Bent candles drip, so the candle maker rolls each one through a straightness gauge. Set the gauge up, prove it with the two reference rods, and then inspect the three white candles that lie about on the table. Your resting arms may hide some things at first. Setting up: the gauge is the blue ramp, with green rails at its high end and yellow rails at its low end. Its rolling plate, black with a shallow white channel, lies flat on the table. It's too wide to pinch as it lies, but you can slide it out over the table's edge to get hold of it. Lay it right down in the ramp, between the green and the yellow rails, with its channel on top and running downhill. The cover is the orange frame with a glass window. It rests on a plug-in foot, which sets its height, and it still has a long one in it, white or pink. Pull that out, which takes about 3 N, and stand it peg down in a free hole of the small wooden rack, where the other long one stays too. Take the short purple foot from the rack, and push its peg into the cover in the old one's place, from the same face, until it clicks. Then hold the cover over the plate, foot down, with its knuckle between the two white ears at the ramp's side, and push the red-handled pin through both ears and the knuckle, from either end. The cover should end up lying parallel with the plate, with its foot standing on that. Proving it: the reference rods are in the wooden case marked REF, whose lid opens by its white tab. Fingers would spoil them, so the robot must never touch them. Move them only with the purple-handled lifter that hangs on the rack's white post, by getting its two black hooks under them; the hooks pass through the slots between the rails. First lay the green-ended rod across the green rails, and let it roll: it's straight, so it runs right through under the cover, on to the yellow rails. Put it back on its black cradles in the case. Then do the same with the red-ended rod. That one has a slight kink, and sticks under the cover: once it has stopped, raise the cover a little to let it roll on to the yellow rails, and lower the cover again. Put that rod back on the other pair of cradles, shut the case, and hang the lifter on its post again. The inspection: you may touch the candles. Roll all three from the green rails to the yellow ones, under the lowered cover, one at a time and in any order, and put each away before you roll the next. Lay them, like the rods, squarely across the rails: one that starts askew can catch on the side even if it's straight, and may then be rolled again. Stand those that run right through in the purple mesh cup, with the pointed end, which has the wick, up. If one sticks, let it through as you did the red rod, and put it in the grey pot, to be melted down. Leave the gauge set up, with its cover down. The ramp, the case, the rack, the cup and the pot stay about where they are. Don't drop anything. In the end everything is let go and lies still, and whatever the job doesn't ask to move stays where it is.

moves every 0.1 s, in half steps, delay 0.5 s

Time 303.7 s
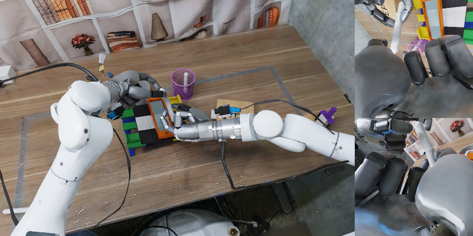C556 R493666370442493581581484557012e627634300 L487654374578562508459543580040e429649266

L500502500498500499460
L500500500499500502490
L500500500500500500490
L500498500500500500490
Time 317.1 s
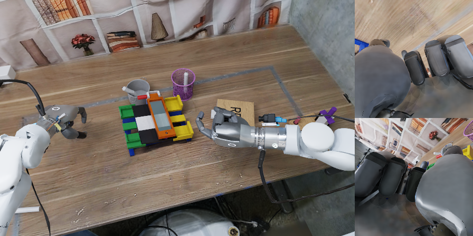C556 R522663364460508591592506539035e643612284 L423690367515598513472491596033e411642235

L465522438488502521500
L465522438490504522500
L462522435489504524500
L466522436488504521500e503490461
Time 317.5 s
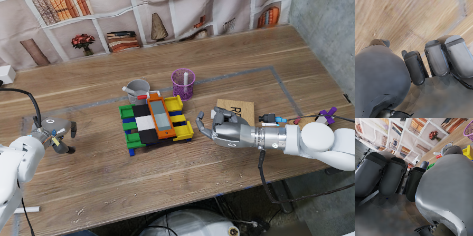C556 R522663364460508591592506539035e643612284 L414694354497600505477494597033e407635226

L468522437488504521505e509500461
L468522437490504520505
L470524436490504520500
L468524435488504521500
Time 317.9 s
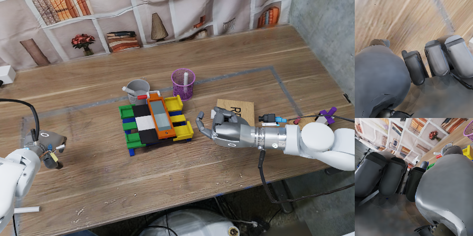C556 R522663364460508591592506539035e643612284 L406697342480598498479497598033e404629219

L468524435488504521500e515506463
L469522439488504520500e519516462
L487518459493500509500
L488512468495500509500
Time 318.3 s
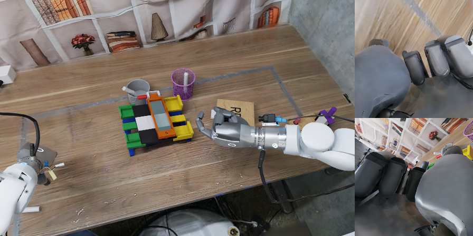C556 R522663364460508591592506539035e643612284 L398700331464593493482501598037e405626212

L486510469495502511500
L488512470493502509500
L491510474496502507500e511508484
L491506481496502505500e511512484
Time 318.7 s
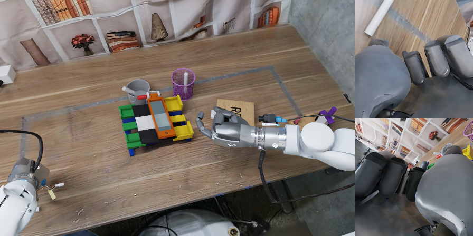C556 R522663364460508591592506539035e643612284 L392703320451586488484505599037e406625207

L495508482497500503500
L494504486
L496506484499500504500
L496506486498500506500
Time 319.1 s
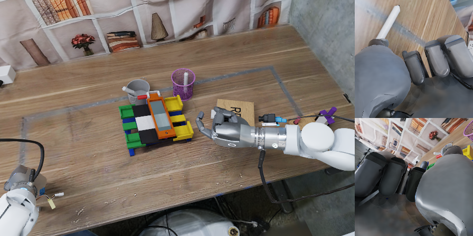C556 R522663364460508591592506539035e643612284 L388705314445582485485508599037e407625203

L497506489
L500504492
L501502496
hold
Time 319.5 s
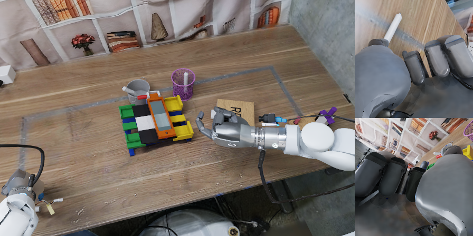C556 R522663364460508591592506539035e643612284 L386706311442580484485509598037e409626201

hold
hold
hold
L502518499
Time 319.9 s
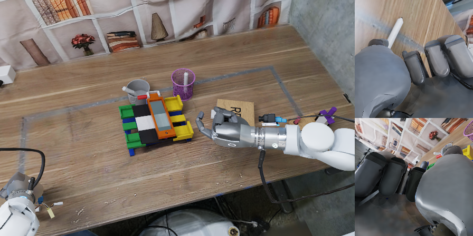C556 R522663364460508591592506539035e643612284 L385706309440578483484509598037e409626200

L502530501
L501534498
L498524501
L496520501500500500496
L494516500
L492514500
L492514500
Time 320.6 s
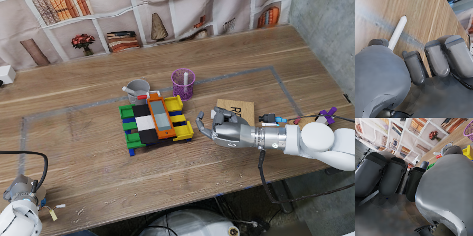C556 R522663364460508591592506539035e643612284 L386710309440578483485509598037e409627200

L492514500
L494512500
L496506499500498500466
L497506497498498499466
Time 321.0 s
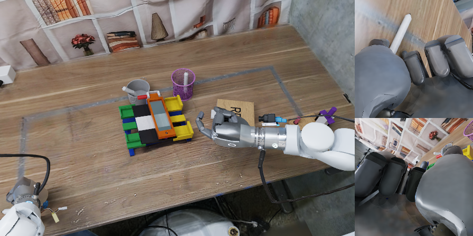C556 R522663364460508591592506539035e643612284 L386714309440578484485509598035e410628201

L496502499499498502491
L496500499499498502491
L498500499500500500491
hold
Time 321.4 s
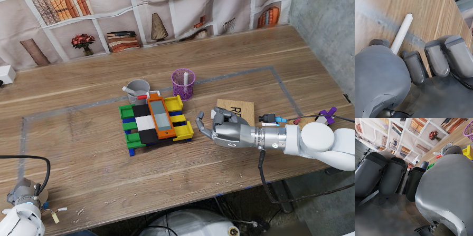C556 R522663364460508591592506539035e643612284 L385716309440578484486509599035e410629201

hold
hold
hold
hold
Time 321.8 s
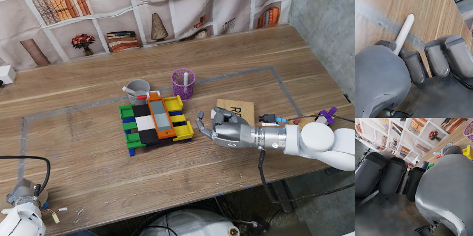C556 R522663364460508591592506539035e643612284 L384717309440578483485509598012e410630202

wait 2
L505462504
L509422507498504499491
L538412536499520502491
L562426553499532504491
L566446552497532503491
L552452550499528504491e493504525
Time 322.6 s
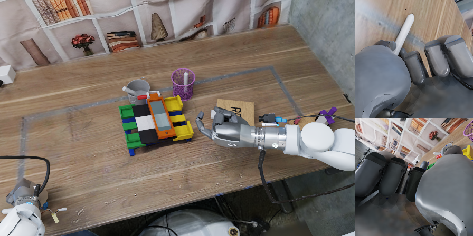C556 R522663364460508591592506539035e643612284 L384716309440578483485510598012e410629202

L549458547499526504491e497516524
L534470534502516501491
L533468536502516501491
L547468540499522502491
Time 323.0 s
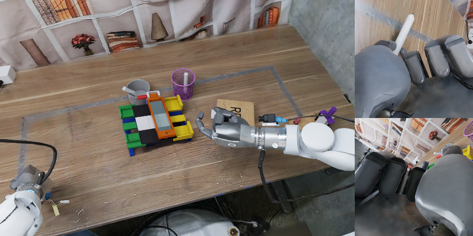C556 R522663364460508591592506539035e643612284 L393702315438578490499512599012e406623203

L552462550501526504491e493512540
L532474534501518502491e504532522
L535474539502516501491
L546470544499522502491
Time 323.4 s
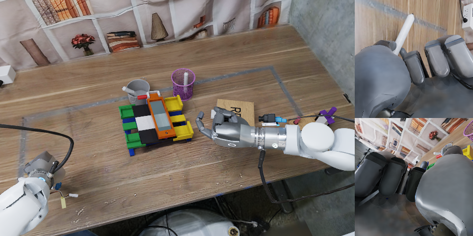C556 R522663364460508591592506539035e643612284 L402696322436577499515514598012e405623208

L552466550499526502491e496516551
L553466554501526502491e501530554
L557468557502526501491
L551468556501526502491
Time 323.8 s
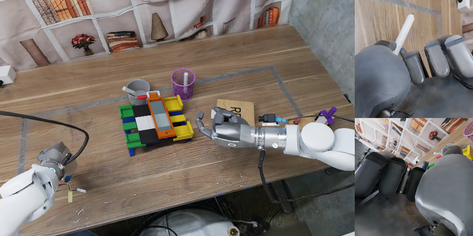C556 R522663364460508591592506539035e643612284 L410692328435576507529516595012e404624214

L551472556501526502491
L555476557502526501491
L555476555502526501491
L556480553499526502491
